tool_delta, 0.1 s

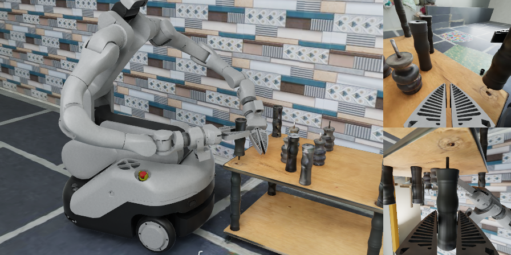R 203 615 1643, 92 0 40, -40 -1 92, 47. L 293 717 1681, 14 56 -82, -98 -4 -20, 8. Base. Camera 1118, 0 34 94, 100 0 0

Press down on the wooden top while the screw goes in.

R500500500500500500455 L486501485502499501502 B500500500
